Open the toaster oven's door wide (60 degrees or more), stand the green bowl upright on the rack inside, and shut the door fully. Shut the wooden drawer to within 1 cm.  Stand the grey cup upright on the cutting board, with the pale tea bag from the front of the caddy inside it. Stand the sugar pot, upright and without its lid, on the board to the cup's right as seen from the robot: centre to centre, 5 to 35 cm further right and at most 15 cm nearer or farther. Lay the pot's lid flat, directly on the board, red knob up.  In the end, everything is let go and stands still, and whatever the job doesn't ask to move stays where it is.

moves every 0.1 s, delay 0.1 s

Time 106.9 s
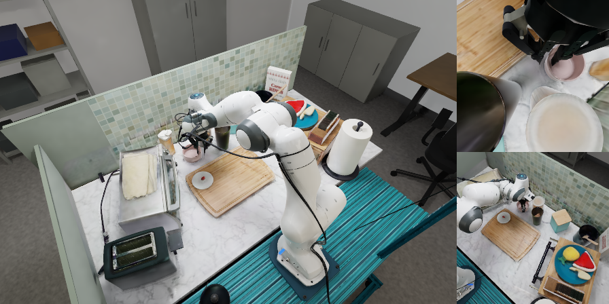C549 R466769476498600499600502494033e537639397

R497503503
R498503502
R499503501
R499502500
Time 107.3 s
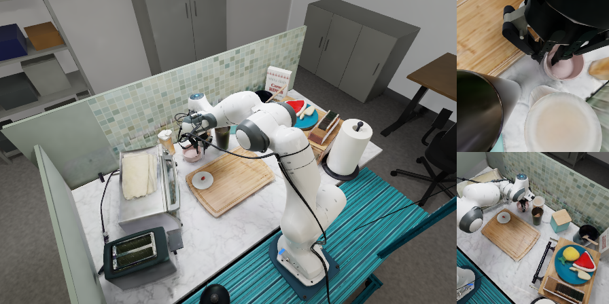C549 R465769477497600500600503494033e537639397

hold
hold
hold
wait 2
R501499500500500499468
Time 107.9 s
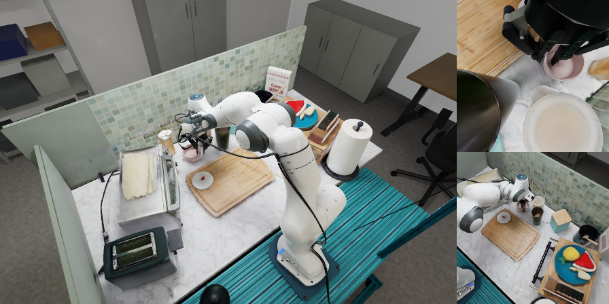C549 R465770477497600500600503494033e537639397

R501499500500500499468
R501499500500500499469
R501499500500500499486
R502500500500500499494
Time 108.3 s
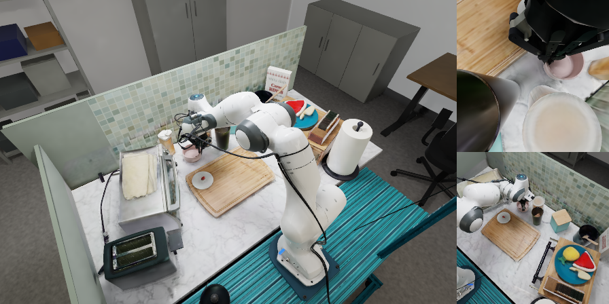C549 R465770477496600500600504494007e537639397

R502500500500500499494
R502500500500500499494
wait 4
R502486500
R502472500
R509459497
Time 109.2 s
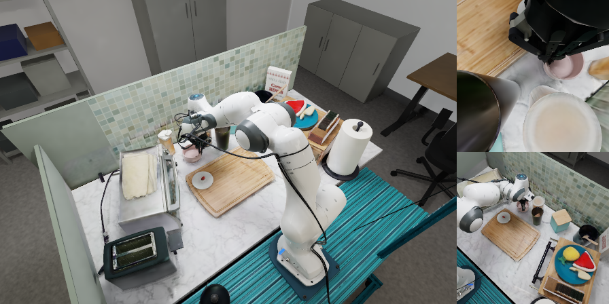C549 R465769477498600499600502493007e537638397

R515449495
R527455490
R539468484
R546481478
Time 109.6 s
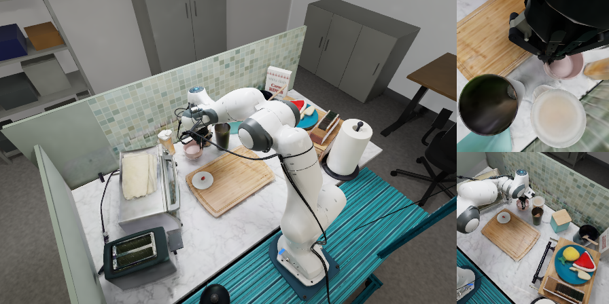C549 R470758476499600500600501492007e540633393

R551490475
R550493476501498503494
R549493477501497504494
R548491476502497504494
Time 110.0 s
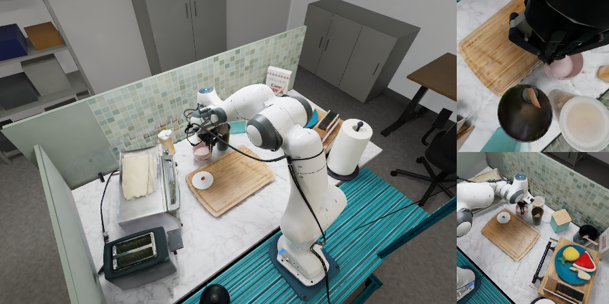C549 R484759471501600498600499491007e546626388

R547490476502497504494
R545489476502497504494
R545489479502497505494
R546489482502497505494
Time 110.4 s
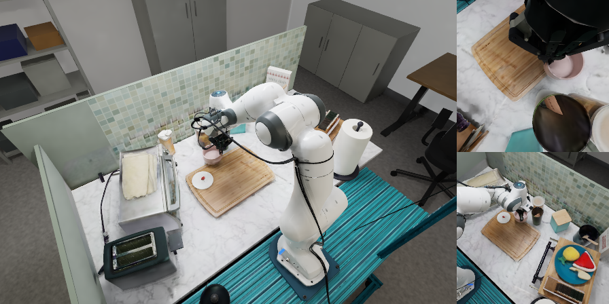C549 R498759466501600498600498491007e553620384

R546489485502497505494
R546490492502498505494
R545490498502498505494
R543490503502498505494
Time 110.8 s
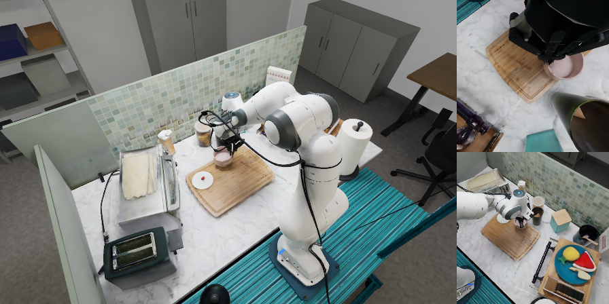C549 R513759464502600498600498492007e558617380

R542491507502498506494
R540492510503498506494
R536492510503498506494
R526491508503498505494
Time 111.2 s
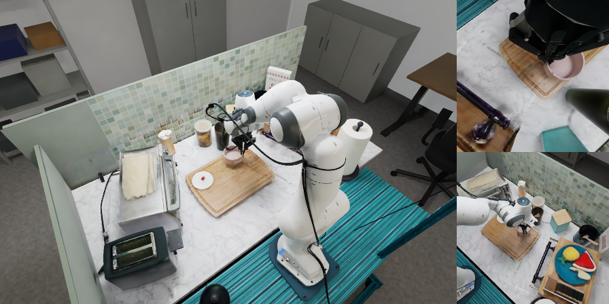C549 R527759467502600498600498492007e562615379

R517497504502498505494
R508501502503498505494
R504505501503498505494
R503507502503498505494
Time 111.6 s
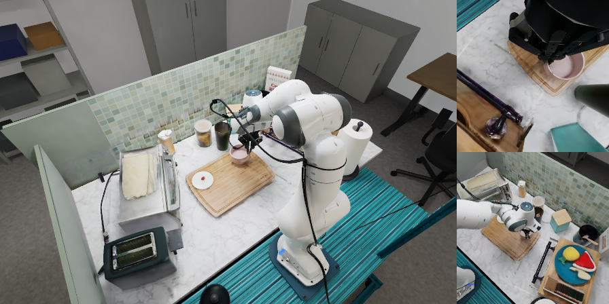C549 R533760468501600498600498492007e563615380

R503507503502498505494
R503507505502498505494
R502507506502498505494
R502507506502498505494
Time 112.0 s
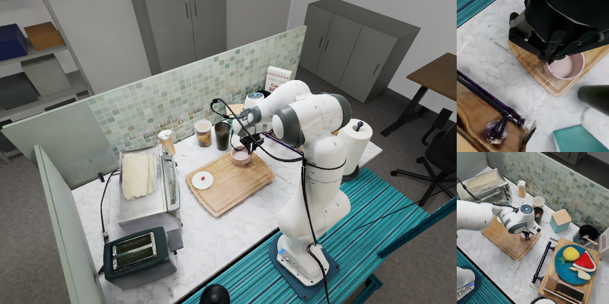C549 R535763468501600498600499492007e563616381

R501507506502498505494
R501506505502498504494
R500505504502499504494
R500505503502499504494
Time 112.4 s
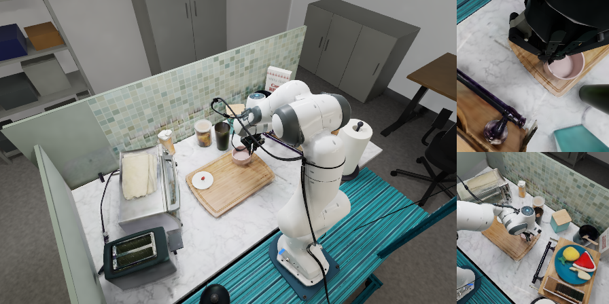C549 R535763469500600498600500492007e563616382

R500505503502499504494
R500505503502499504494
R500505503502499503494
R500504502501499503494
R499503501
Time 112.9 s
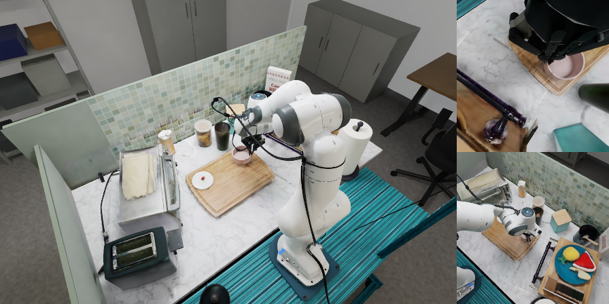C549 R536764470498600500600502493007e564616382

R499503500
R498502500
R498502500
R498502499
